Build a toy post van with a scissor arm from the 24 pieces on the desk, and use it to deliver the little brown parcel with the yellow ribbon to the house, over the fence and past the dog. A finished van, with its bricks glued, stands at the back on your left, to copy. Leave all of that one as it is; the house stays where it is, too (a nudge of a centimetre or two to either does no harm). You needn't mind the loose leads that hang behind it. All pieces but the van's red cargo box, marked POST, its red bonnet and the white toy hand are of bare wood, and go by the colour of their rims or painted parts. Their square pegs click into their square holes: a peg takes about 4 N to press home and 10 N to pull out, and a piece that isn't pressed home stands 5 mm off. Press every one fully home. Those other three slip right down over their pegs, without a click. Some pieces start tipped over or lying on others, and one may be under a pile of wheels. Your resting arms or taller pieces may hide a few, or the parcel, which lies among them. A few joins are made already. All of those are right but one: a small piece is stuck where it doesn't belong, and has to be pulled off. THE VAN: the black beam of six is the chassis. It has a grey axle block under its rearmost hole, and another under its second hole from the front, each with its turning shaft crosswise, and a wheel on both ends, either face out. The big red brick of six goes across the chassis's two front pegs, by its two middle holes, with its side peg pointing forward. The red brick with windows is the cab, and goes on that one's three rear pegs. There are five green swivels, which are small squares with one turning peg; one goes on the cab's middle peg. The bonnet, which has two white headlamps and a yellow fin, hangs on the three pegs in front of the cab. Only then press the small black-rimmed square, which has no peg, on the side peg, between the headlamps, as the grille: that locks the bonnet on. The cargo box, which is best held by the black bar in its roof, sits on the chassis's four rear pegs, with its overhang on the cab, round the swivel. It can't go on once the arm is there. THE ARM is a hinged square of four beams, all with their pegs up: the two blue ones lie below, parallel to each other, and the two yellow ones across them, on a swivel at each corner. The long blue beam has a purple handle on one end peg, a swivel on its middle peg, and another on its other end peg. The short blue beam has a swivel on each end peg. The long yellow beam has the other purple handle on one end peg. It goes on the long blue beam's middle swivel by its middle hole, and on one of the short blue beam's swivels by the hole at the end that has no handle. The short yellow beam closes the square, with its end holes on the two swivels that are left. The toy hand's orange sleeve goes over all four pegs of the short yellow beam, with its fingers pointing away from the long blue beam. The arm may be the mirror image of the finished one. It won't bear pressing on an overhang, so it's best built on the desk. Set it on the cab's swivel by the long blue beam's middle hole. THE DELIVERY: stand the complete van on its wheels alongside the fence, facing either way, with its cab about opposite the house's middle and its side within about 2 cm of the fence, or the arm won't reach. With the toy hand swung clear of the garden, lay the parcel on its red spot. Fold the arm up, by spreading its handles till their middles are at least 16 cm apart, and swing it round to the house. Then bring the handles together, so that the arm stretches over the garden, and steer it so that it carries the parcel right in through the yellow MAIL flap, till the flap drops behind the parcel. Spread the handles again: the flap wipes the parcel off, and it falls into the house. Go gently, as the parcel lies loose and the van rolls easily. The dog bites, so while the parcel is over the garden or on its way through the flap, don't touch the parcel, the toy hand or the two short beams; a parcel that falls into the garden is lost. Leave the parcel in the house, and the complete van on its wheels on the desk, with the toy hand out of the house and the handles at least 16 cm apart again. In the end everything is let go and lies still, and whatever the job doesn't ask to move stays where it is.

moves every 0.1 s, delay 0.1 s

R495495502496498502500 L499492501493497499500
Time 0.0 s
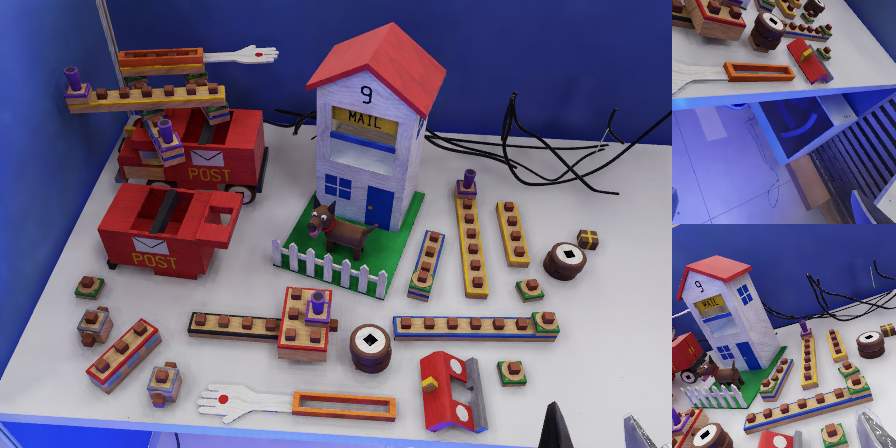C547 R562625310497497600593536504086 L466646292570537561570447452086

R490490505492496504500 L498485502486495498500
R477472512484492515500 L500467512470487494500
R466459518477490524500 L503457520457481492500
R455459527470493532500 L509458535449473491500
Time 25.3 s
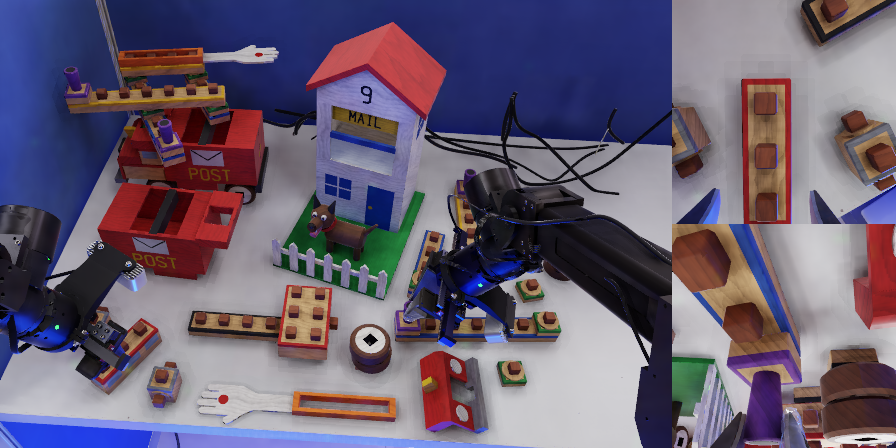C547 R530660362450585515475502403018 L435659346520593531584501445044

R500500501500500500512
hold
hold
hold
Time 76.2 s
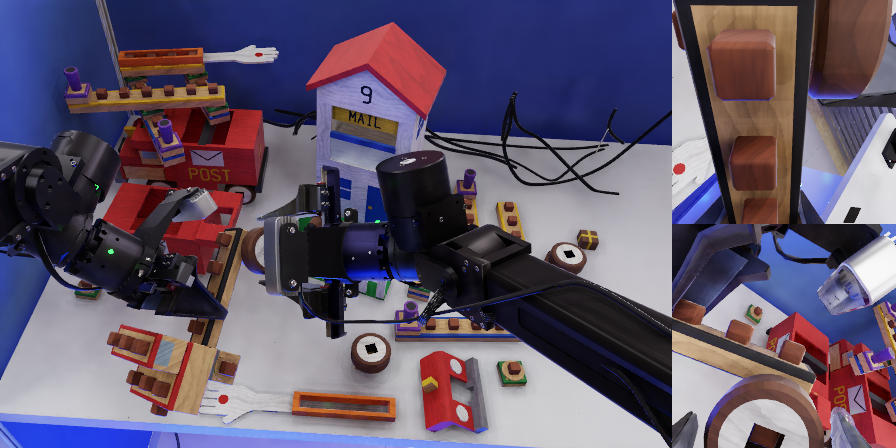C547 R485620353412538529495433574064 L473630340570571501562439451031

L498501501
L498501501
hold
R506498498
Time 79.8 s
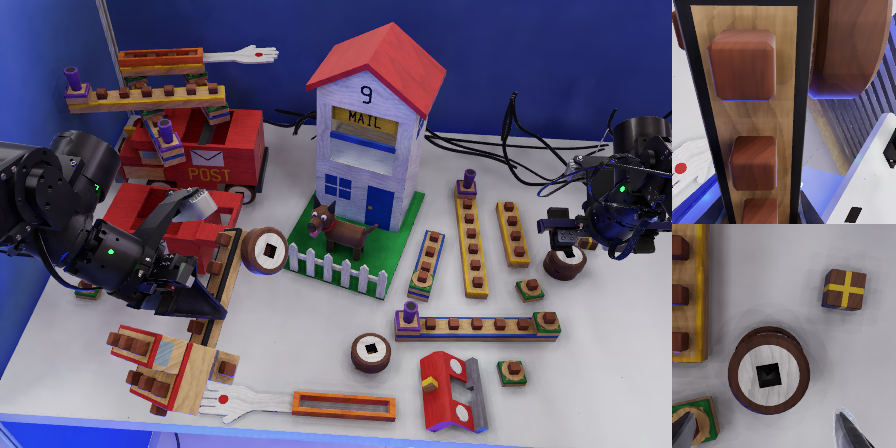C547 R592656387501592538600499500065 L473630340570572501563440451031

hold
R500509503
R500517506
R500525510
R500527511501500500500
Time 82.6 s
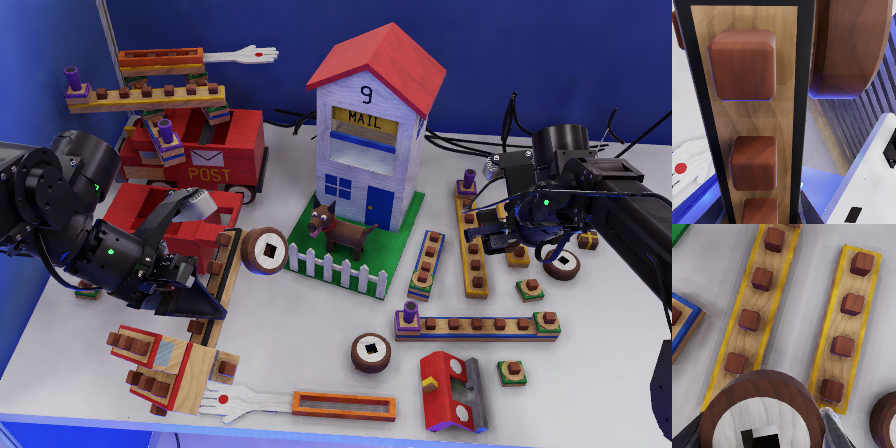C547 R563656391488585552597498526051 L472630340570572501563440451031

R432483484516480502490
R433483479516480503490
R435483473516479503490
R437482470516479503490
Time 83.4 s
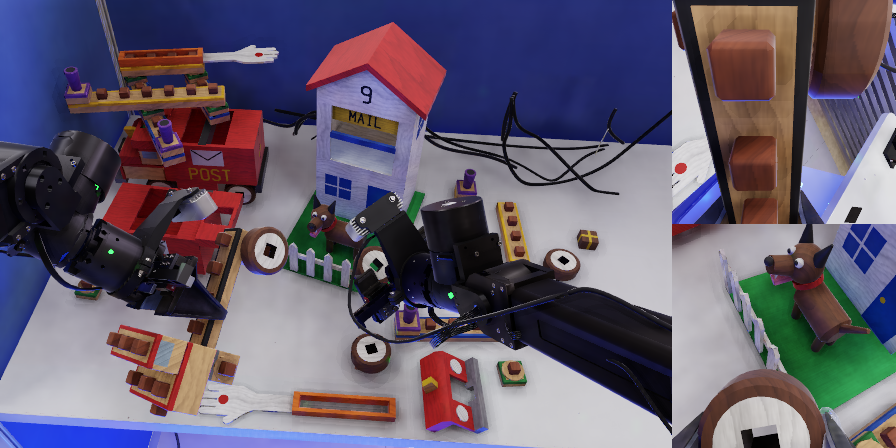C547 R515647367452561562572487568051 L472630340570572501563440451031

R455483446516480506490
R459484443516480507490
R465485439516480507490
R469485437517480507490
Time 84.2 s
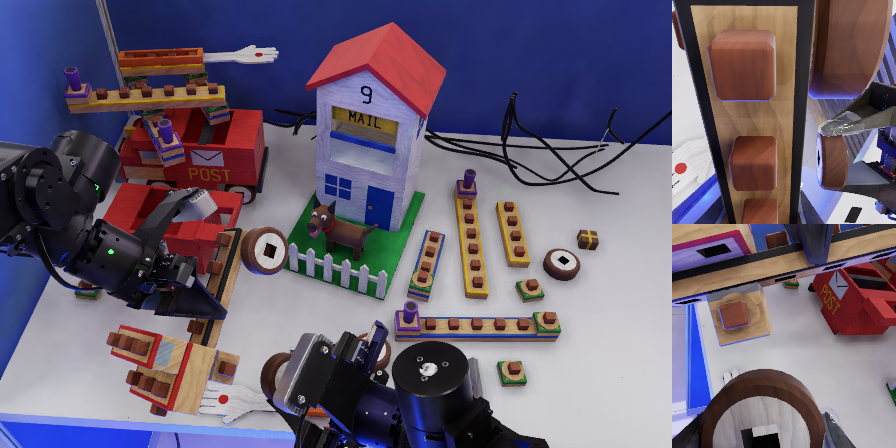C547 R490640325418533548538469587051 L472630340570572501563440451031

R495500498503498502490
R499501499
hold
hold
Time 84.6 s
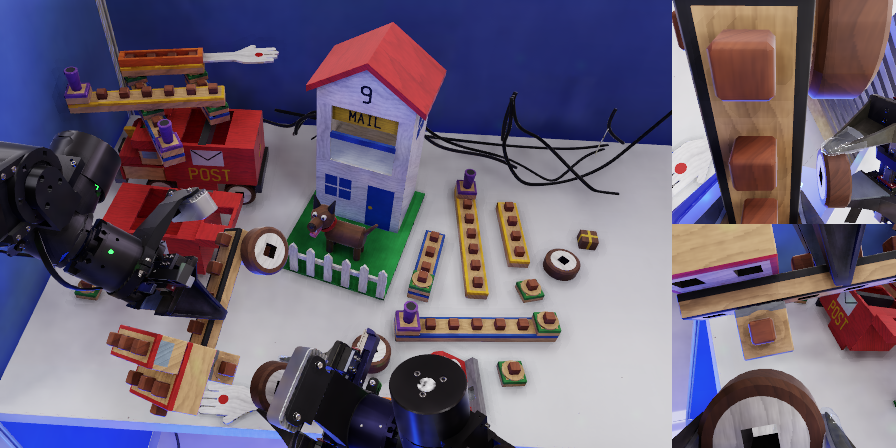C547 R488640324416529546537467587051 L472630340570572501563440451031

hold
R494495499
R489489500
R482484501502500499490
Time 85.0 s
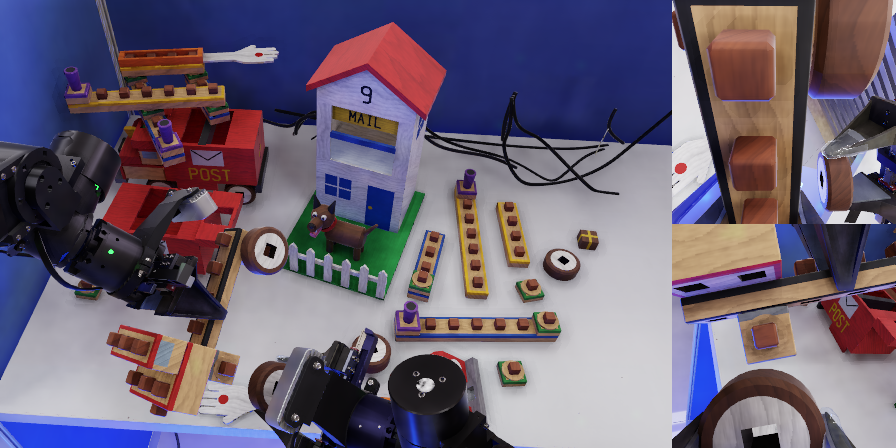C547 R487638323416529546536467587051 L472630340570572501563440451031

R479483502
R483491503
R490500504
R496504504
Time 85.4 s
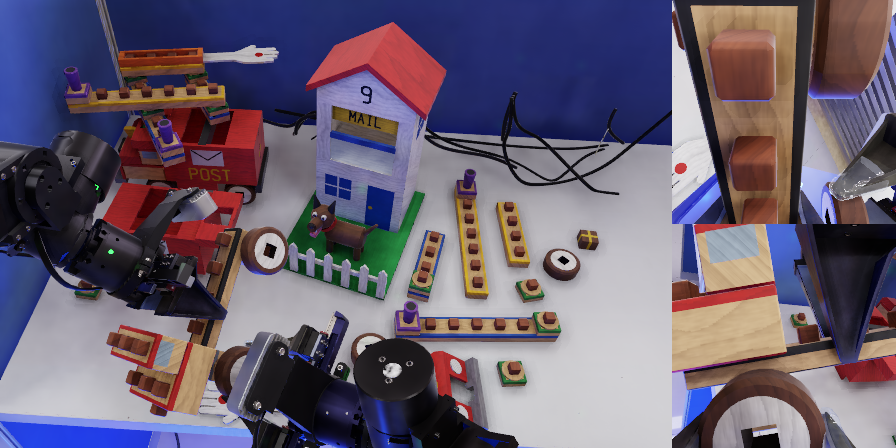C547 R480633324416528546536465587051 L472630340570572501563440451031

R498502502
hold
hold
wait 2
R499500502
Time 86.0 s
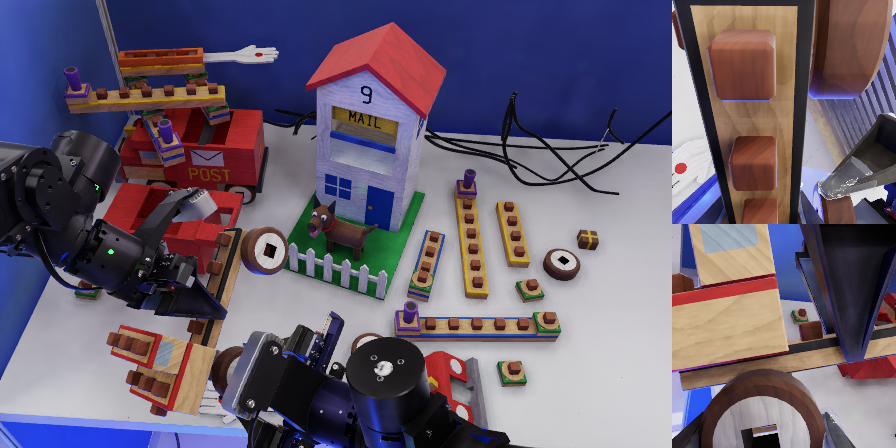C547 R479634324416529546536465587051 L472630340570572501563440451031

R498501503
R498502503
R497503503
R497501503
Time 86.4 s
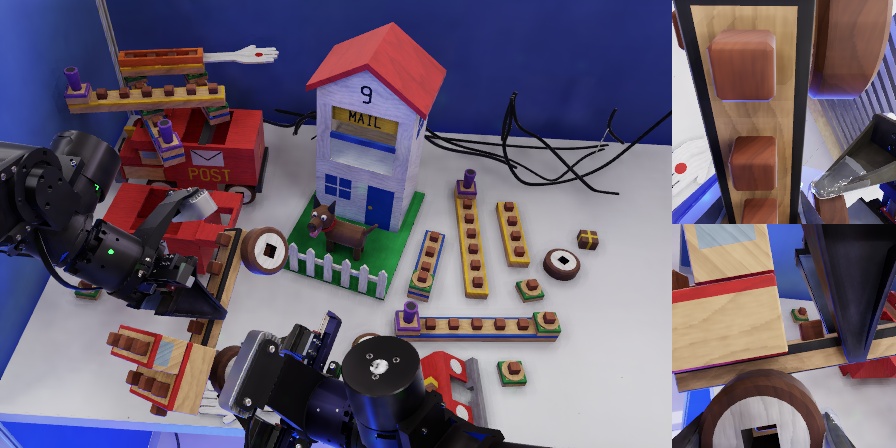C547 R479634325416529546536465587051 L472630340570572501563440451031

R498501503
R499500502
hold
hold
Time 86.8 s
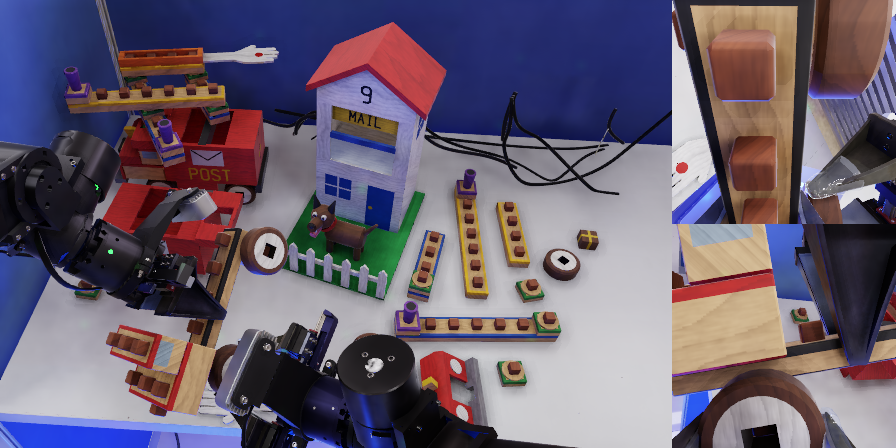C547 R478635326416529546536465587051 L472630340569572501563440451031

hold
R500503501 L503497498499500498490
R499505502 L505495496498501496490
R499507502499500499490 L506494495497501495490
R500509502 L507492494496501494490
R501509501498501498490 L508492493496501494490
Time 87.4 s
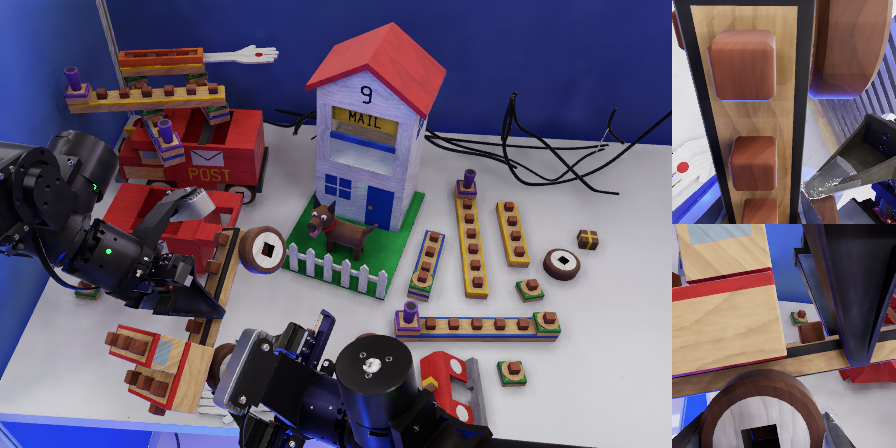C547 R477635326416528546536465587051 L472630340570572501563440451031

R502508501499501498490 L509492493497501494490
R502507501499501497490 L509492494497501494490
R502507501498501498490 L509492494497501494490
R502507501498501498490 L509491493497502494490
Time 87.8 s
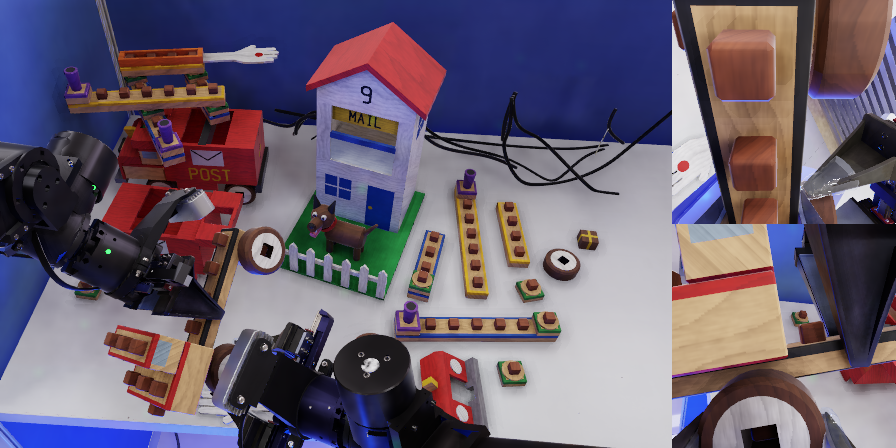C547 R477636326416528546535465587051 L472630340570572501563440451031

R502507501 L509491493497501494490
R502506500 L509492494497501494490
R502506500 L508492494497501494490
R502506500 L507493495498502495490
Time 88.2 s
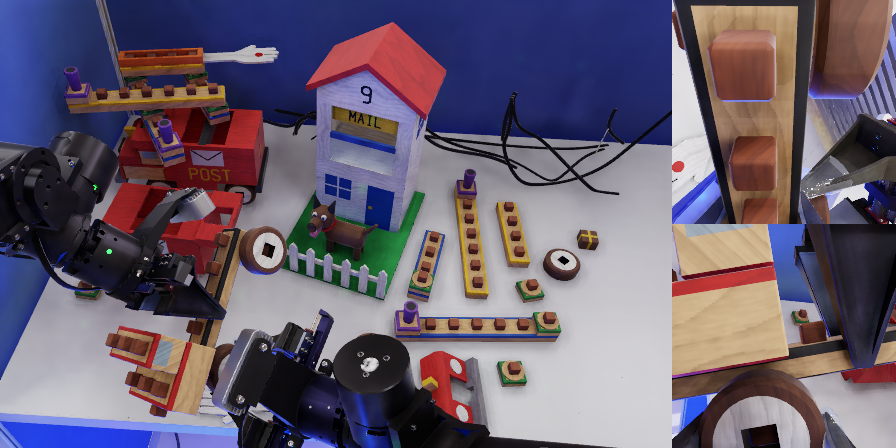C547 R477636326416528546535465587051 L472630340570571500563438452031

R502505500 L506493495498501495490
R502501500500500499490 L502498499500501498490
R501497499500500500490 L498502503502500501490
R501498499 L499502503
L498502502
L498502502
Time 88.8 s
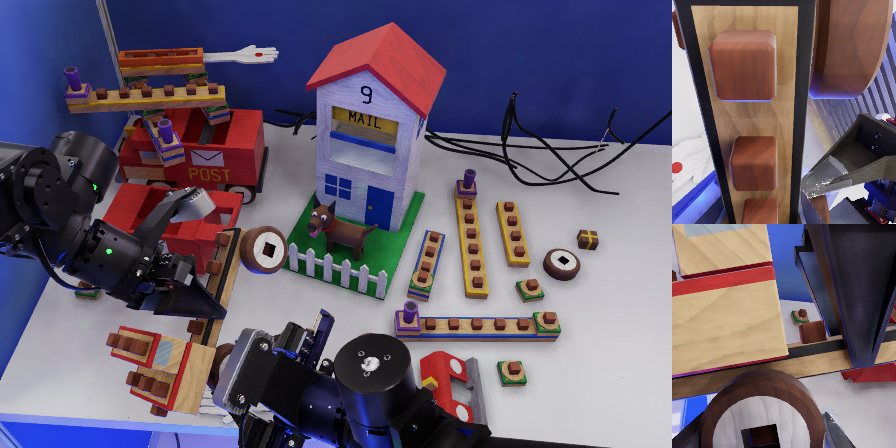C547 R477636326416529546535465587051 L472630339571571500562438452031

L498502502
L498502502
L498502503
L498502503
L497502502
R500499500501500501515 L497502502
R500499500501500501515 L497502502
R500499500500500500513 L497503502
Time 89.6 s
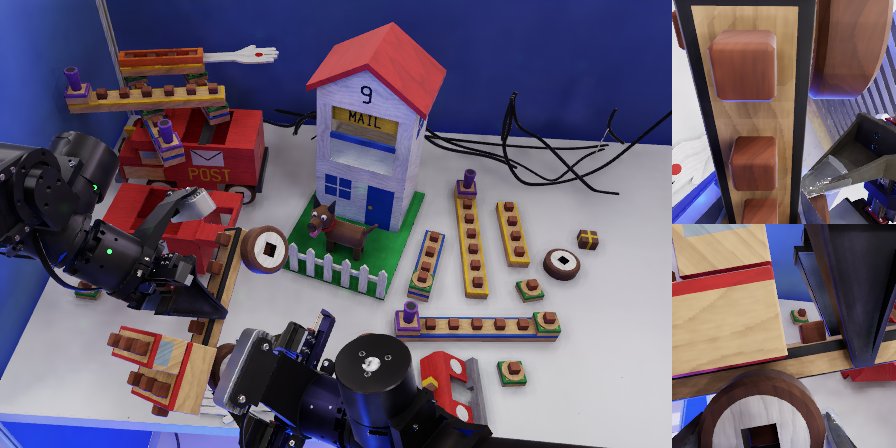C547 R477636326416529546536465586057 L473629339572569500560437451031

R499497500 L493507505502499506490
R499497500 L492508506502499506490
R498496500 L493507505501499505490
R499497500 L495505503501499503490
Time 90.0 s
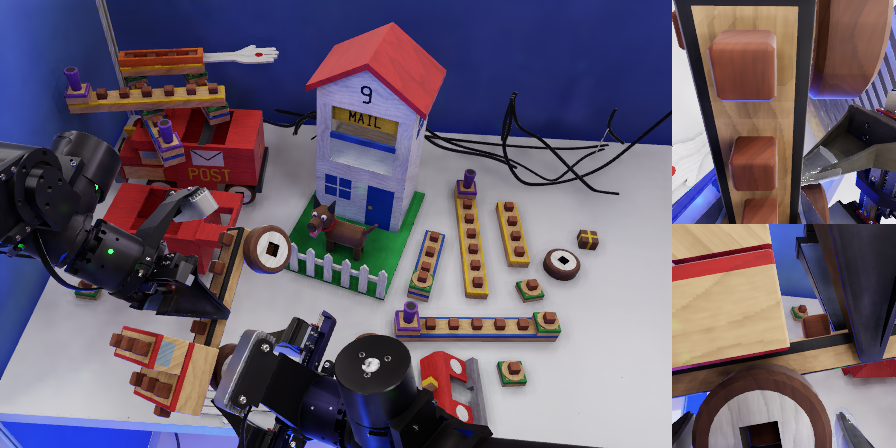C547 R477636326417530546536465587065 L473629339572570500561438451031

R506496496 L497503502
R513494492 L499502501
R520492484
R524494478
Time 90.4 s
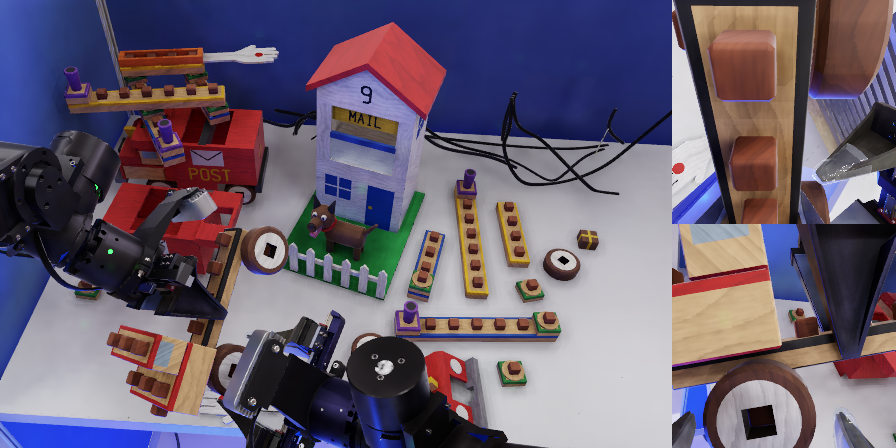C547 R481634325416528547536465586065 L473630340570571501562439451031

R518501479495502497500 L499493503507504501490
R510507483491504495500 L499486505514508501490
R516517505479513488500 L498467510531518504490
R526521526468522482500 L498452513544526506490
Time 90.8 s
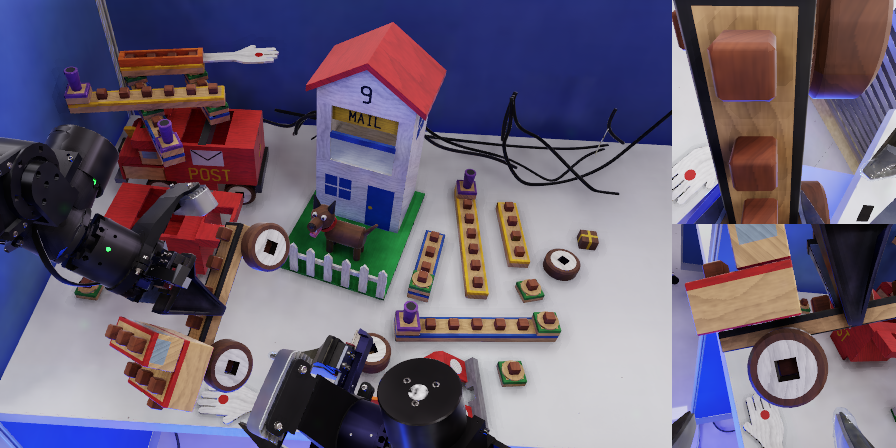C547 R486632318419534547538469587065 L472628341569572504559446440031

R546519533461530477500 L489451516553532507490
R561521526457534475500 L482461515555535509490
R570521516458533475500 L467486518554533510490
R572520510461532476500 L458501521554532509490
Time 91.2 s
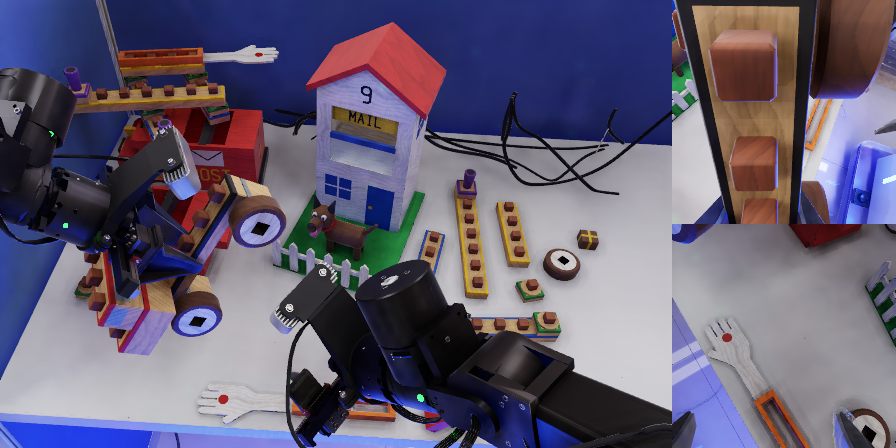C547 R502635332450572548564493577065 L467613346568570522531500405031

R552530513473522483500 L468521522554532508490
R533538519483514489500 L483533523555533508490
R514545525492506494500 L512541520556533508490
R506544530497502498500 L531545517556533507490
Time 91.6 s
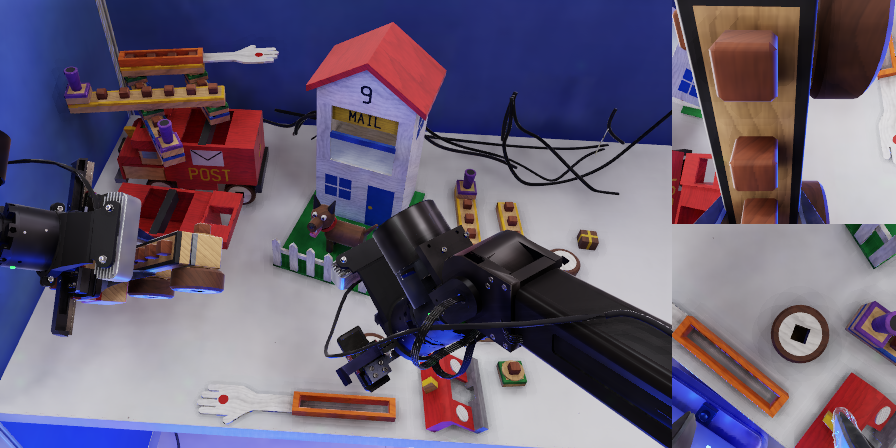C547 R519645340477592533581499558065 L455626352572559535493557418031

R500534522 L541542507551529506490
R498524512 L541534498547526504490
R497511504 L530517496536518502490
R499506500 L521506497526512501490
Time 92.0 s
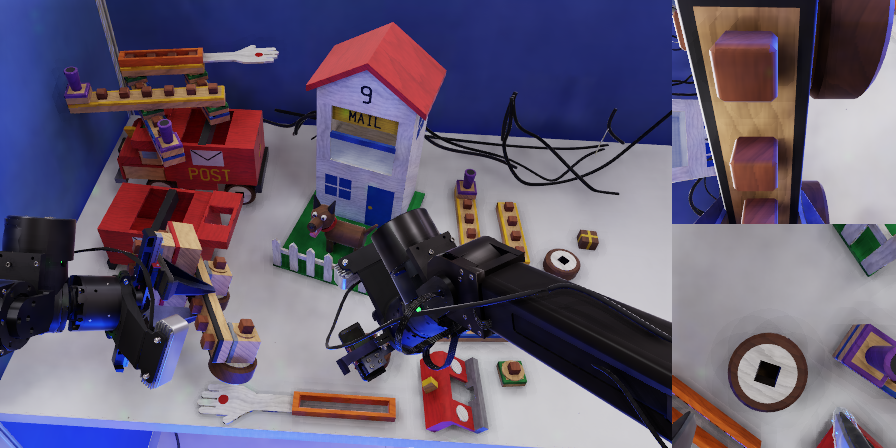C547 R519656347478592533582499557065 L468645352581545537466588465031

R501503498 L511496500516506500490
R501503498 L504494503509503499490
R501503497 L502494503505502499490
R500503497 L502495502504501499490
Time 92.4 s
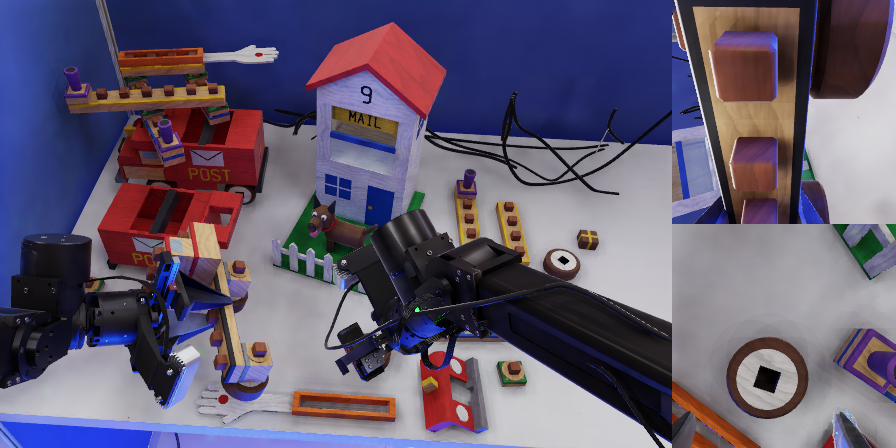C547 R519657348478592533582499557065 L471646351583541537464591481031

R500503498 L502495502504501499490
R500502498 L501495503504501499490
R501502498 L501496502
L501498501
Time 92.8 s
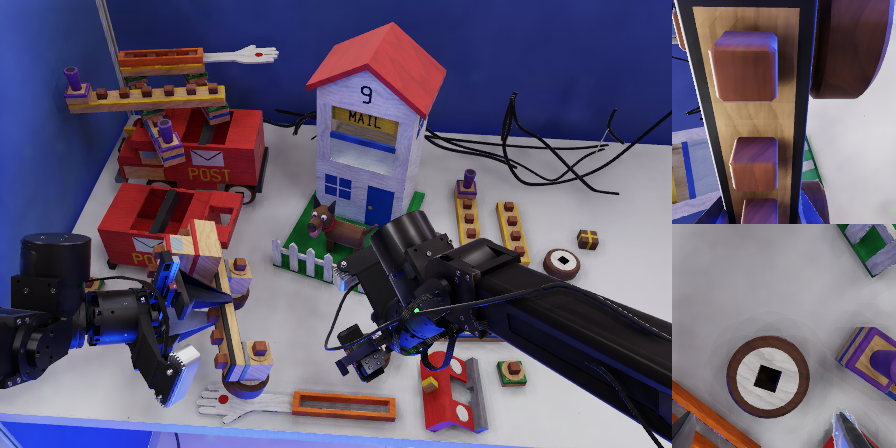C547 R519657347478592532582500557065 L472646351584539538464592484031

hold
hold
hold
hold
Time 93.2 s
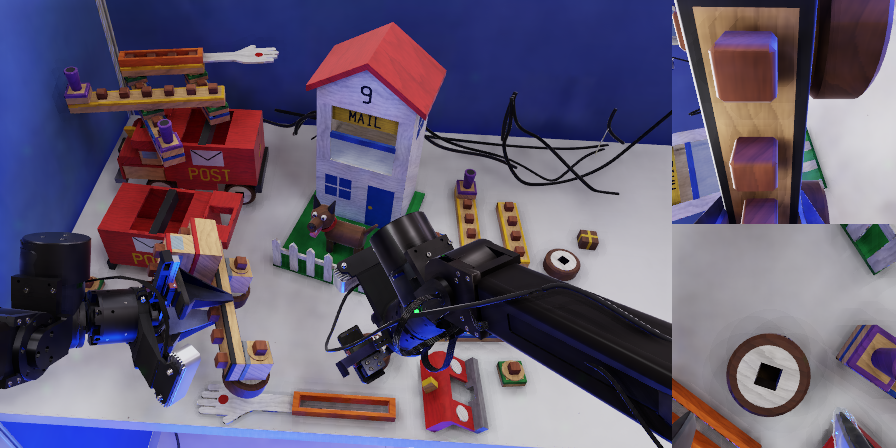C547 R519658347478592532582500557065 L472645352584539538465592485031

R498507502
R496515505
R494523509
R493525510
R493519509
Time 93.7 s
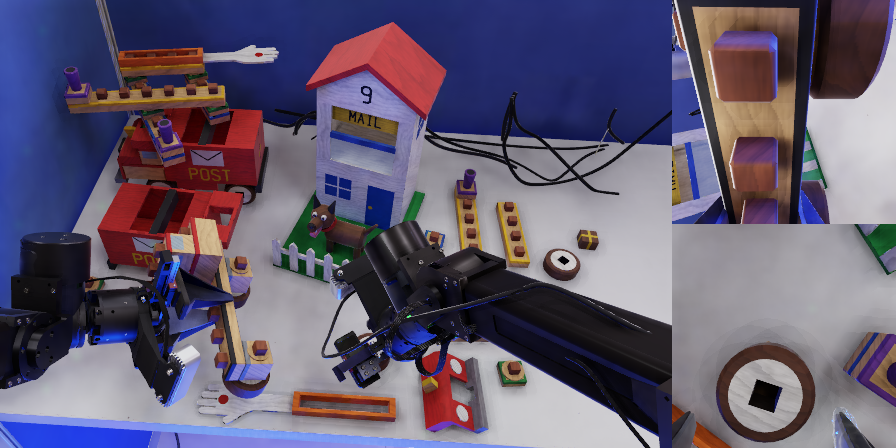C547 R518664349479593531582500557065 L472645352584538538465592485031

R494513507
R496506505501500500460
R498502503501500500460
R499499502501501500460
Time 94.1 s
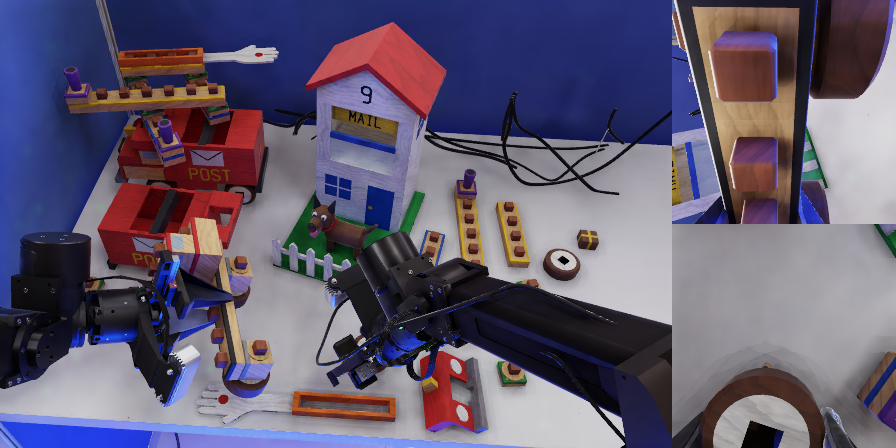C547 R517669350479593530582500558052 L472645352584538538465592485031

R499499502501501500460
R499499502501500500460
R499499502501500500460
R499499502
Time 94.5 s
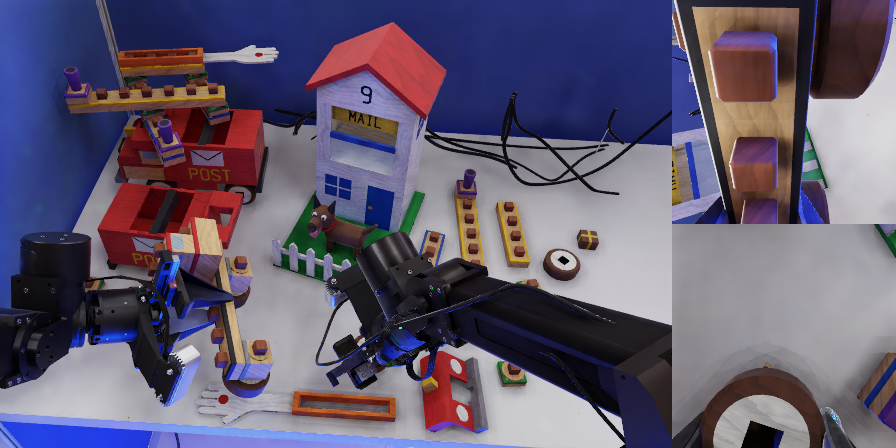C547 R517669350479593531582500558051 L472645352584538538465592485031

R499499502
hold
hold
hold
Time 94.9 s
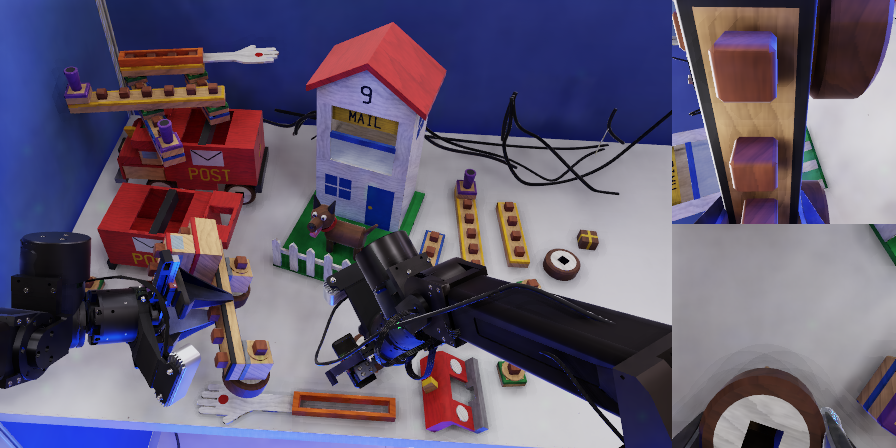C547 R517669351479593531582499558051 L472645352584538538465592485031

hold
R500492500 L506500494506503503490
R500484500 L511500489512506506490
R498475495501493501490 L520501479524510511490
R495469491502486502490 L525500473533513515490
R488472482507468505490 L520499478530511513490
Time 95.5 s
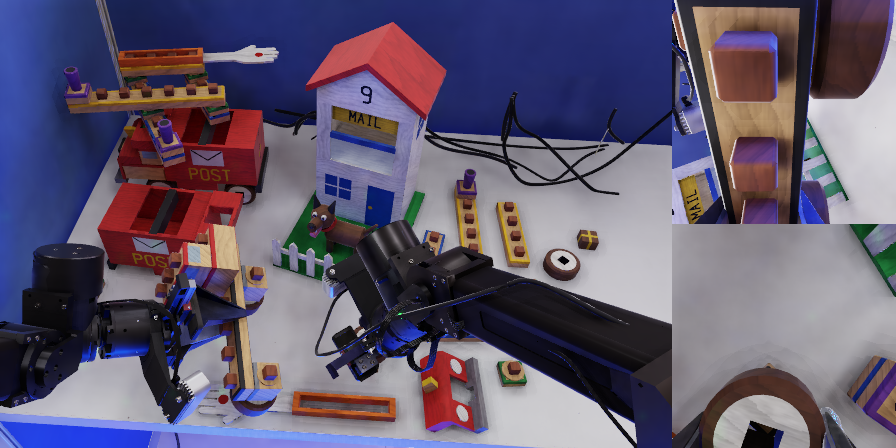C547 R516663350477592531579499561051 L477646346585538536457590507031

R483477474511453506490 L512498487523507510490
R480481469518445508490 L502500497512502506490
R479480468523442510490 L498501501505499503490
R480478467528443511490 L498501502
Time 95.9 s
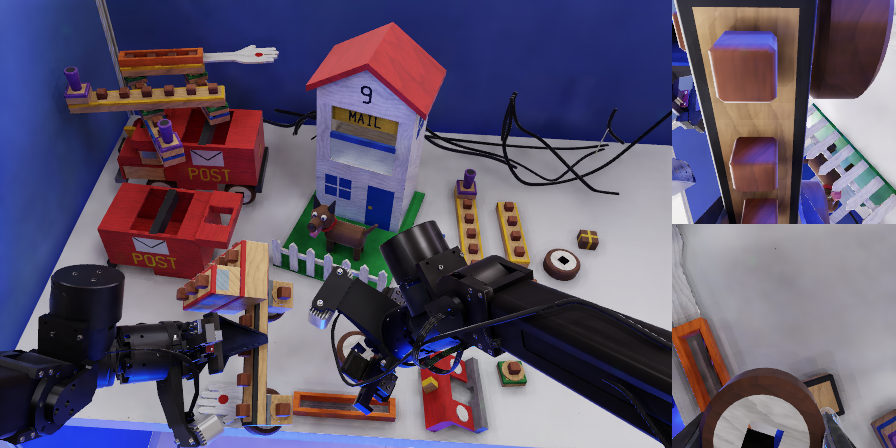C547 R511655341454585525536492593051 L482645340585538536451581532031

R481477466531445513490 L498501502
R485480469531453512490 L498501502
R487483472529460512490 L498501502
R490491484520474509490
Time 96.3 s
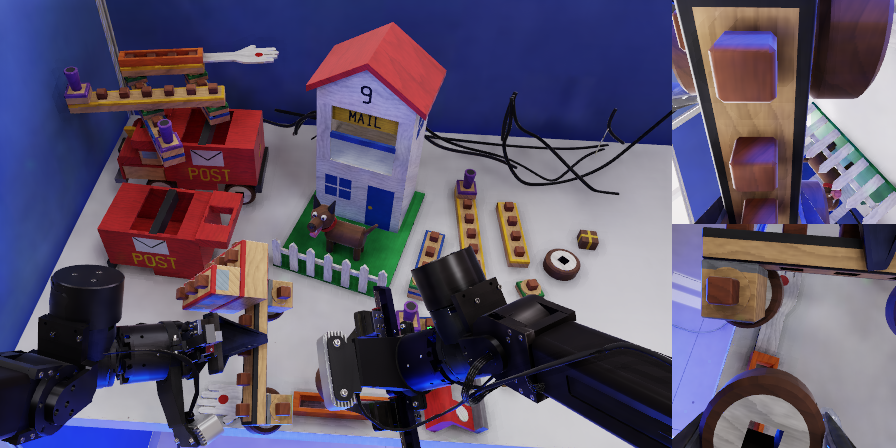C547 R505649330430569515479459589051 L482645341585538536450580533031

R491498492511485506490
R494500497504494503490
R497500497501497502490
R498500496
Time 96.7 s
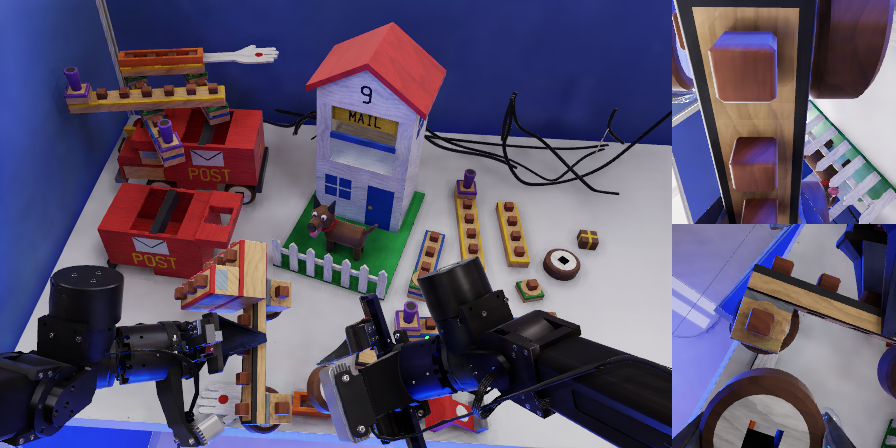C547 R503648328424563512468446578051 L482646341584539537449580532031

R499500496
R499499496
R498499496
R499499497
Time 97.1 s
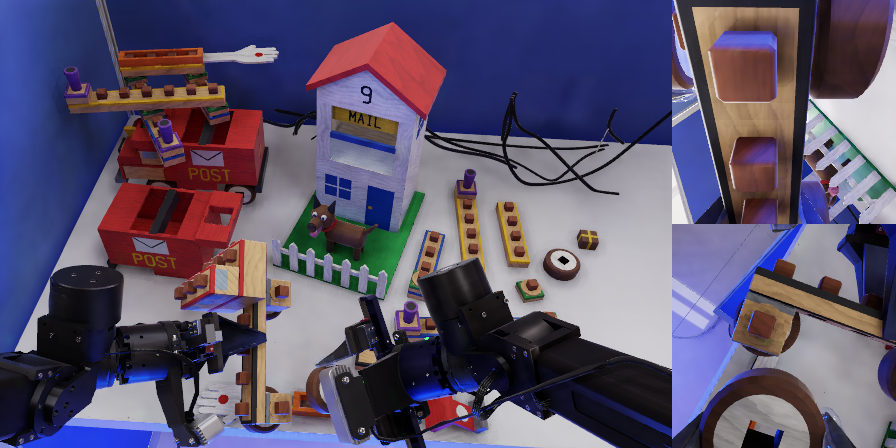C547 R503648327423563512467445577051 L482645341584539537449580532031

hold
hold
hold
hold
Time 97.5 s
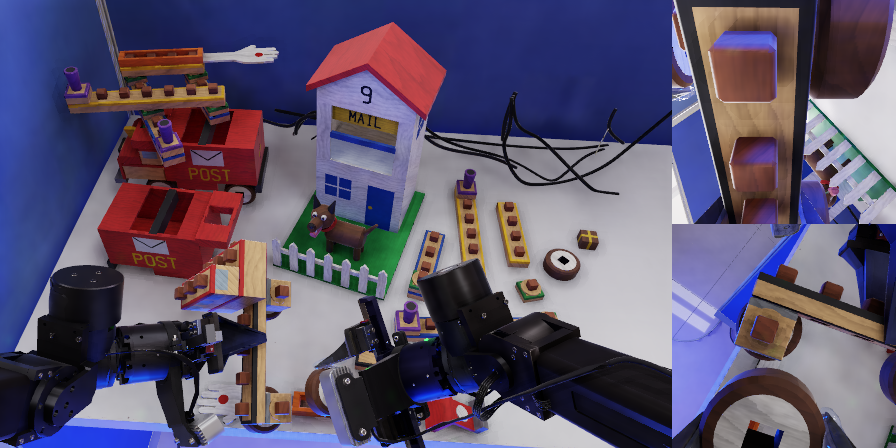C547 R502648327423562511467446577051 L482645341584539537449580532031

R494498496
R487496491
R479494488499501500490
R476495488499503500490
R482499495499503499490
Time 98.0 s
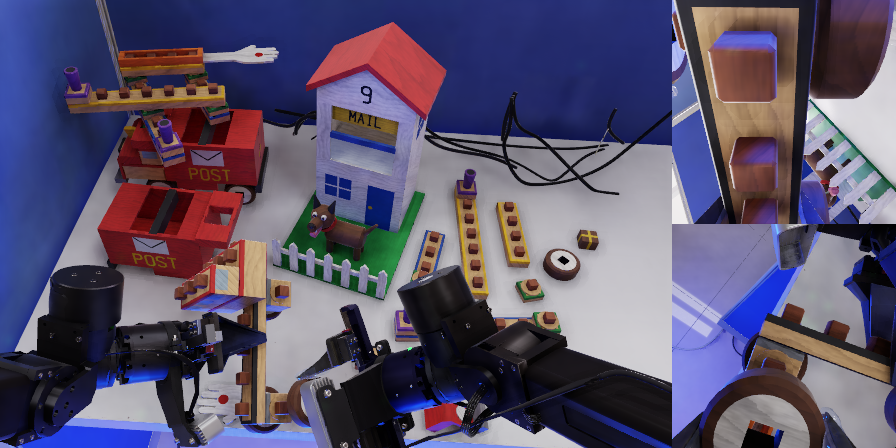C547 R497646322422562509466446577051 L482645341584539537449580532031

R489503501500503499490
R496504505501503499490
R499502505
R500501504
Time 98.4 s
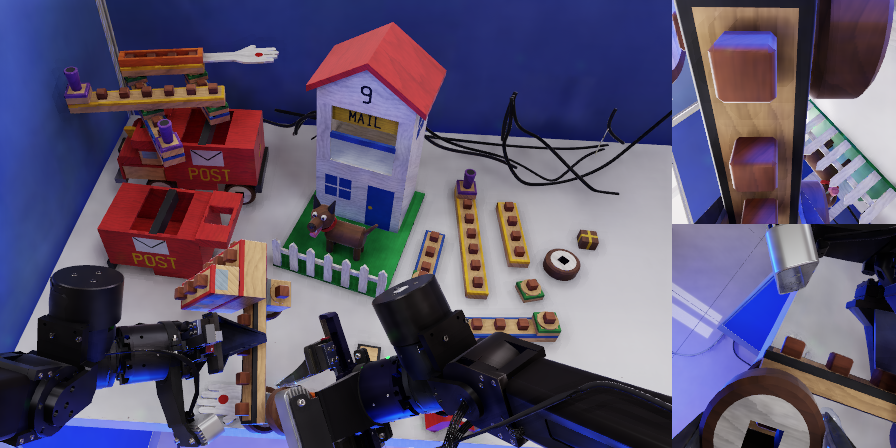C547 R492646321422562509467446578051 L482645341584539537449580532031

R501502503
R501502504
R501502504
R500501503
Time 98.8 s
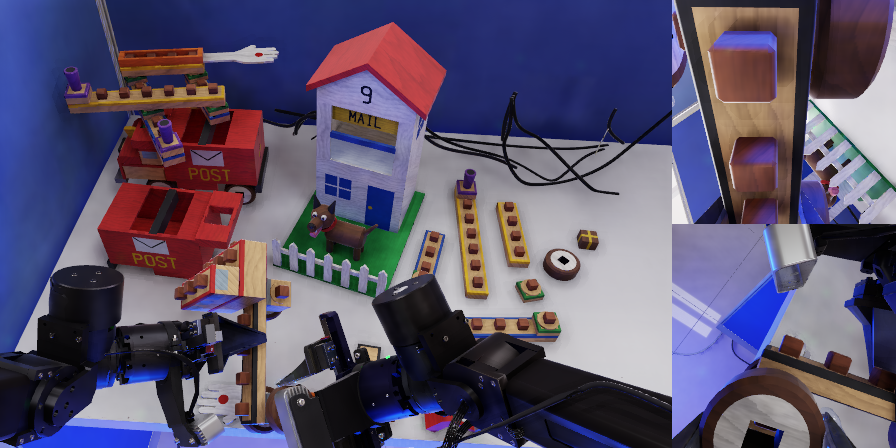C547 R492647321422562510467446578051 L482645341584539537449580532031

R500500502
hold
hold
hold
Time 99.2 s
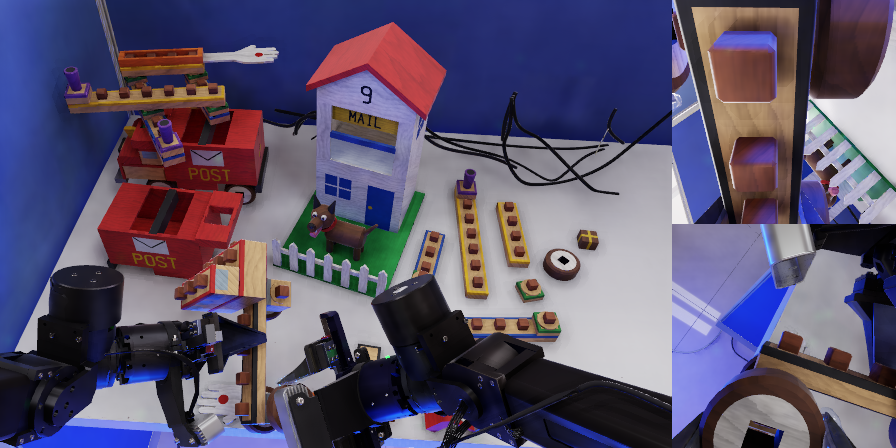C547 R493647321423563511467446578051 L482645341584539537449580532031

R499500501
R498501502
R498502502
R497503501
R497502501
R498502501
